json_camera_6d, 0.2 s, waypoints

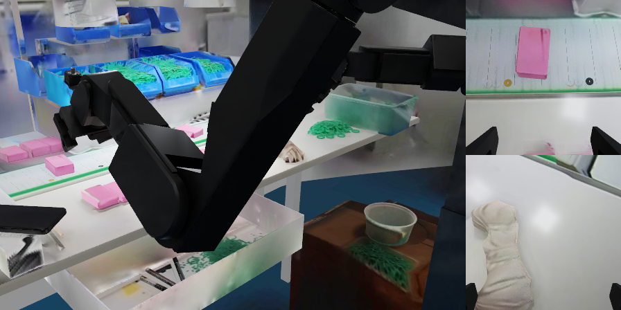R 150 -109 1144, -59 64 50, 37 -33 87, 99. L -298 -26 910, -45 51 73, 74 -24 62, 68. Camera 405, 1 -93 -37
{"right": {"position": [0.150, -0.109, 1.144], "rotation": [-0.717, -0.696, 0.043, 0.374, -0.332, 0.866], "gripper": 0.099}, "left": {"position": [-0.298, -0.026, 0.910], "rotation": [-0.500, -0.822, 0.273, 0.743, -0.245, 0.623], "gripper": 0.068}}

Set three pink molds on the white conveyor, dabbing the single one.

{"right": {"position": [0.163, -0.113, 1.150], "rotation": [-0.696, -0.715, 0.059, 0.414, -0.334, 0.847], "gripper": 0.100}, "left": {"position": [-0.294, -0.019, 0.896], "rotation": [-0.499, -0.825, 0.266, 0.737, -0.243, 0.630], "gripper": 0.069}}
